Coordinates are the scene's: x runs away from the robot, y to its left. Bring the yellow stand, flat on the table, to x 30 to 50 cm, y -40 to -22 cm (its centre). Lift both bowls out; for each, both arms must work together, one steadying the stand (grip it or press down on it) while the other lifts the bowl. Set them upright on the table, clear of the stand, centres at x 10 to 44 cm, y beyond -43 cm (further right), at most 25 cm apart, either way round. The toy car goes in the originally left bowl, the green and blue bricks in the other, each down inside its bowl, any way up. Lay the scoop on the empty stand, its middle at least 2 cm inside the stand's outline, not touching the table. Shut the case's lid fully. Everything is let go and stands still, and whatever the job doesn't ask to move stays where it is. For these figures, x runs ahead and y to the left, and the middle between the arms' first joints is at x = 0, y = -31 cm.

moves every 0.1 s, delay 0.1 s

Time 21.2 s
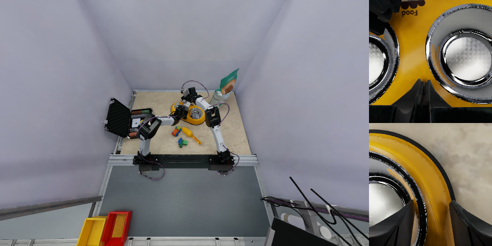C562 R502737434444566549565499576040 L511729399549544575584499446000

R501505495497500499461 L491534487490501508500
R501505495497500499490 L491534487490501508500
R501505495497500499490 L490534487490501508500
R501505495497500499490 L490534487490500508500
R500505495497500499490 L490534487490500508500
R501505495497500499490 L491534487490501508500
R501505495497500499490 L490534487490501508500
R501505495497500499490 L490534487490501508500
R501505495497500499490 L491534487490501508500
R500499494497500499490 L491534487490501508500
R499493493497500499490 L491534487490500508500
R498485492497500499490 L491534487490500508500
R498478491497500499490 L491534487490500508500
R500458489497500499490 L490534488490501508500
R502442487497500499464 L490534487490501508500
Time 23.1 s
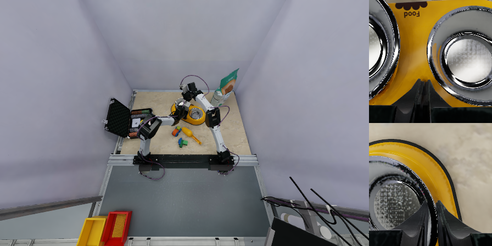C562 R501721433445568548565499576009 L511729399549544575584499446000

R544455493499500501492 L489534487490501509500
R558464497496500500492 L489534487490501509500
R565469490497501501492 L490534486490501509500
R566470480499502502492 L490534486490501509500
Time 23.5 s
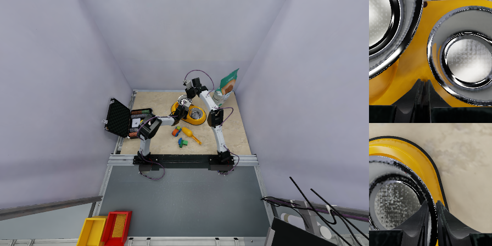C562 R509713433446569549567500574009 L511729399549544575584499446000

R556479457499505504492 L490534486490501509500
R543468448504507508492 L489534487490501509500
R536460443510511511492 L489534487490501509500
R536457443512515512492 L490534486490501509500
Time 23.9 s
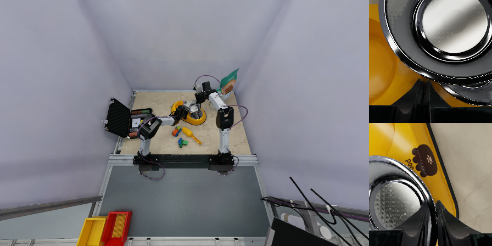C562 R533718417453577543574508567009 L511729399549544575584499446000

R540464442511518513492 L490534486490501509500
R544471442508521512492 L490534486490501509500
R546479441506522511492 L489534487490501509500
R546484438504522511492 L489534487490501509500
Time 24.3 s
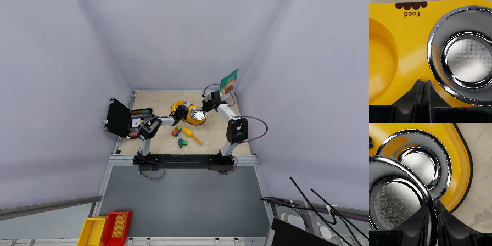C562 R546714394455571553583512554009 L511729399549544575584499446000

R546487438504522510492 L490534486490501509500
R545490438503521509492 L490534486490501509500
R540494444502519508492 L490534486490501509500
R534500448500516508492 L489534487490501509500
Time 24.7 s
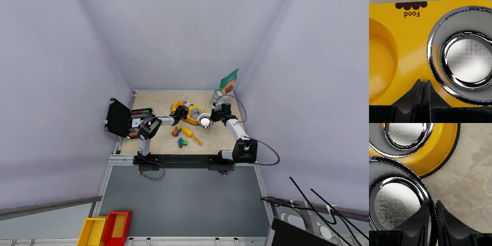C562 R559713375462568562591518536009 L511729399549544575584499446000

R524520457498511507492 L489534487490501509500
R515538463496507507492 L489534487490501509500
R504550476496502506492 L490534486490501509500
R499550491499500505492 L490534486490501509500
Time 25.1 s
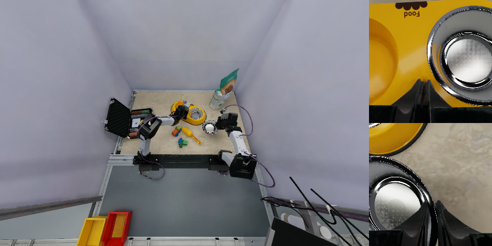C562 R571721359471568567596522519009 L511729399549544575584499446000

R497536504504498503492 L490534486490501509500
R498526511507498502492 L489534487490501509500
R498512514509498502492 L489534487490501509500
R499505515510498502492 L489534487489501509500
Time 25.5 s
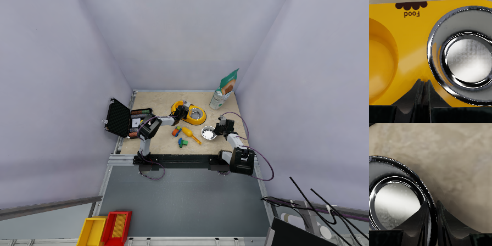C562 R570737355470571563595525517009 L511729399549544575584499446000

R500501511508499501492 L490534486490501509500
R502502506504500500492 L490534486490501509500
R503502501 L490534486490501509500
R504503499 L489534486490501509500
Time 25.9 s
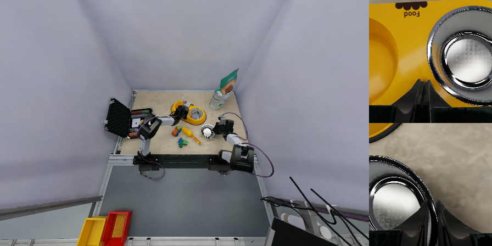C562 R569737359467565568594527521009 L511729399549544575584499446000

R504504498 L490534486490501509500
R504503498 L490534486490501509500
R504503498 L490534486490501509500
R504504498 L489534487489501509500
R504504498 L489534487489501509500
R504504498 L489534487490501509500
R504503498 L490534486490501509500
R504504498 L490534486490501509500
R504503498 L490534486490501509500
R504503498 L489534486490501509500
R504503498 L489534487490501509500
R504503498 L489534487490501509500
R504503498 L490534486490501509500
R503503498 L490534486490501509500
R503503498 L490534486490501509500
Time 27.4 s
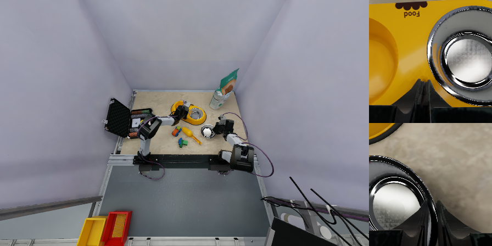C562 R569737359466565568594527520009 L511729399549544575584499446000

R502503498 L489534487489501509500
R502503498 L489534487489501509500
R502503498 L489534486490501509500
R502503498 L490534486490501509500
R502503498 L490534486490501509500
R502503498 L490534486490501509500
R502503498500499498540 L490534486490501509500
R502503498500499498540 L490534486490501509500
R501502498500499499540 L489534487489501509500
R498495503501499501525 L489534487489501509500
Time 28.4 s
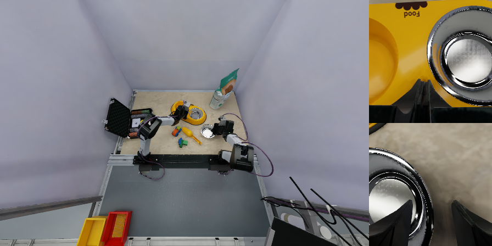C562 R571739358469567568595525520047 L511729399549544575584499446000

R497494503501500501521 L489534487490501509500
R497495502500500502514 L490534486490501509500
R497496501 L490534486490501509500
R497496501 L490534486490501509500
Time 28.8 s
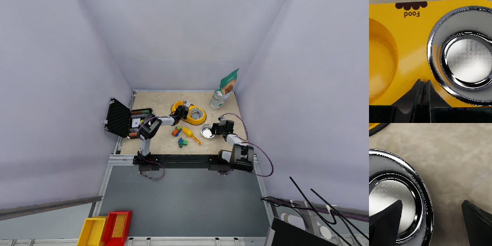C562 R571739358468566568595524522070 L511729399549544575584499446000

R497496501 L489534486490501509500
R497496501 L489534486490501509500
R497496501 L489534487490501509500
R497496501 L490534486490501509500
R497483501 L490534486490501509500
R498470501 L490534486490501509500
R497451503 L489534487490501509500
R496434508502500501500 L489534487490501509500
R489438520499497498500 L489534487490501509500
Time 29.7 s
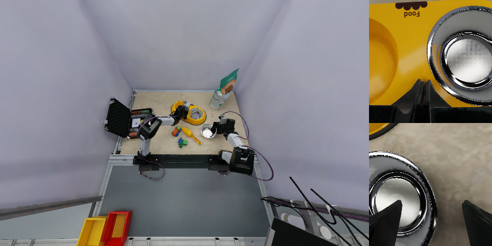C562 R571734358468567567595524521070 L511729399549544575584499446000

R481450527494494495500 L490534486490501509500
R471476540489490492500 L490534486490501509500
R467493549486489489500 L490534486490501509500
R466504559486488485500 L489534487490501509500
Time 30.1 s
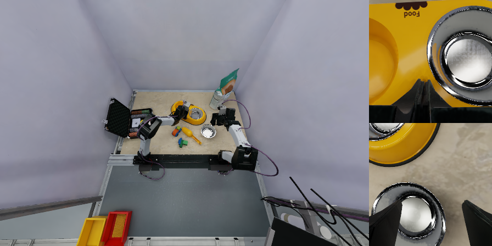C562 R567716368468569565595519527070 L511729399549544575584499446000

R465502567488486483500 L489534487489501509500
R466496569492485483500 L489534487490501509500
R469496564493485484500 L490534486490501509500
R475498547493487486500 L490534486490501509500
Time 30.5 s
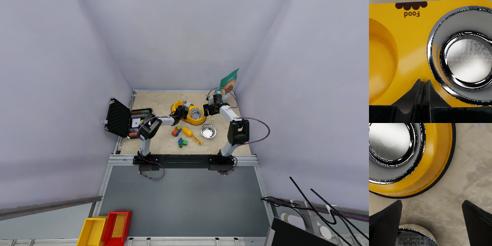C562 R554721391472584546592509538070 L511729399549544575584499446000

R479497536493489487500 L490534486490501509500
R485496521494491490500 L489534487490501509500
R488495513495493493500 L490534486490501509500
R492494503497495496500 L490534486490501509500
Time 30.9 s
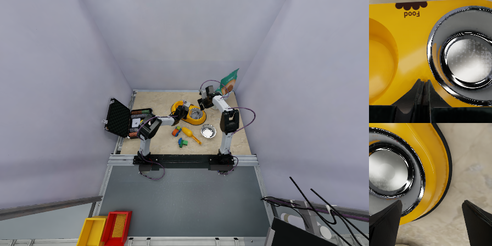C562 R548722405478590538588502547070 L511729399549544575584499446000

R494493499498497498500 L490534486490501509500
R493492498 L489534487489501509500
R492491500 L489534487489501509500
R491491502502498500500 L489534486490501509500
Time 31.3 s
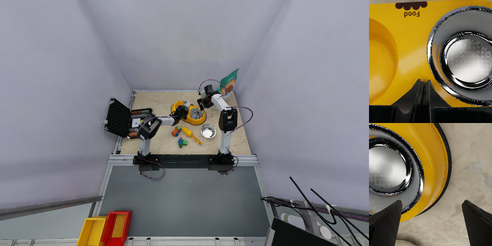C562 R549723405480592534588501548070 L511729399549544575584499446000

R491492502503498500500 L490534486490501509500
R491492503503498501500 L490534486490501509500
R490492503503498501500 L490534486490501509500
R490492503503498501500 L490534486490501509500
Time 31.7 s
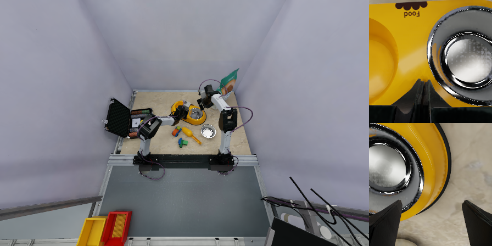C562 R549723405481592533588501548070 L511729399549544575584499446000

R491491503503498501500 L489534486489501509500
R491491503503498501500 L489534487489501509500
R490491503503498501500 L489534487490501509500
R490492503503498501500 L490534486490501509500
R490491503503498501500 L490534486490501509500
R490491503503498501500 L490534486490501509500
R491491503503498501500 L489534487490501509500
R491491503503498501500 L489534486490501509500
R491491503503498502500 L489534487490501509500
R491491503503498502500 L490534486490501509500
R491491503503498501500 L490534486490501509500
R491492503503498501500 L490534486490501509500
R491491503503498501500 L489534487490501509500
R491491503503498502500 L489534487490501509500
R491491503503498502500 L490534486489501509500
R491491503503498501500 L490534486490501509500
R490501505498498499500 L490534486490501509500
R489511506494498496500 L489534487490501509500
R488524507490498495500 L489534487490501509500
R489535502488498493500 L489534486490501509500
R491534497490498495500 L490534486490501509500
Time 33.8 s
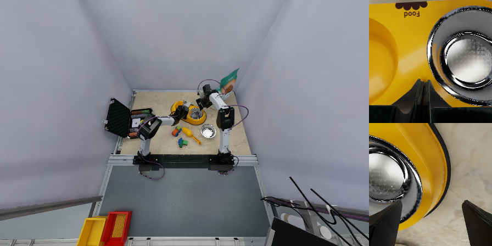C562 R548728407484595528587501549070 L511729399549544575584499446000

R493526497495498497500 L490534486490501509500
R493513499 L490534486489501509500
R493506501 L490534486490501509500
R492504502 L489534487490501509500
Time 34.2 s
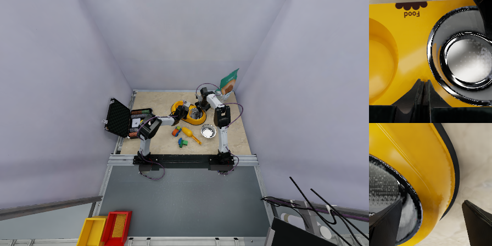C562 R548738406488597519587501549070 L511729399549544575584499446000

R492501502 L489534487490501509500
R492498503503499501500 L489534487490501509500
R492498503503499501500 L490534486490501509500
R492498502 L490534486490501509500
